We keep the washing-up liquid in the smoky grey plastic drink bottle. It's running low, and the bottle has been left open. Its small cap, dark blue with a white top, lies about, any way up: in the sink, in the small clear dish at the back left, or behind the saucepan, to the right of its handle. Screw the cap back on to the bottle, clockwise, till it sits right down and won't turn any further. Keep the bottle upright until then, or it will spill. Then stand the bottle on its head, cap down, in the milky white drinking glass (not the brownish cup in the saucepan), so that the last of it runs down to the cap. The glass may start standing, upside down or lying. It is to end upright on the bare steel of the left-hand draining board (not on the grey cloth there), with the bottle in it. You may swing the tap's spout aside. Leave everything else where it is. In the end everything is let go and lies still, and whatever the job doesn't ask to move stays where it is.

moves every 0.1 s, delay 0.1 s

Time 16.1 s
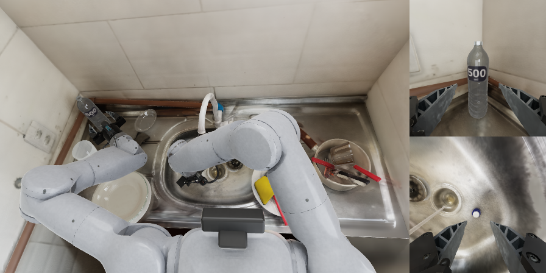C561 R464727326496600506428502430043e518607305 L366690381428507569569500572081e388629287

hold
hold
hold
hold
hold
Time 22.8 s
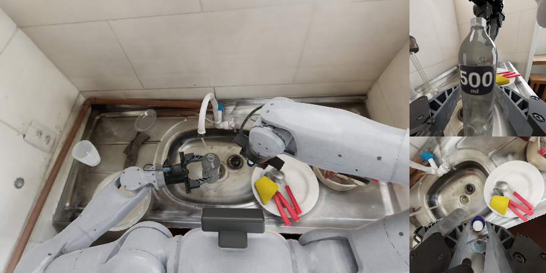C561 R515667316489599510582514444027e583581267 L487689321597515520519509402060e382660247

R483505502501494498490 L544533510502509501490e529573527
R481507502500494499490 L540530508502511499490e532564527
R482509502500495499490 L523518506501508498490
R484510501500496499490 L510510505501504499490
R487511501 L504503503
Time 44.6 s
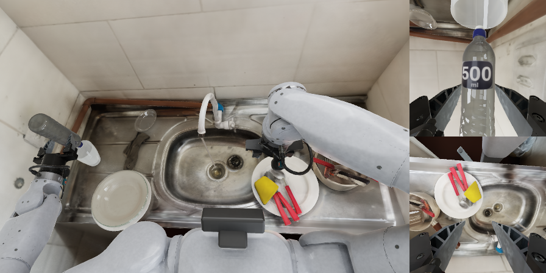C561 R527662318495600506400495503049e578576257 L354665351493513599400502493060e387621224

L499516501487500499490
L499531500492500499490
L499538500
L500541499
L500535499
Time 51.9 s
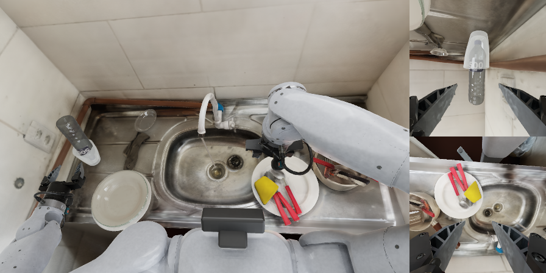C561 R527662318495600506400495503049e578576257 L354684331494525596400502493081e391615220

done
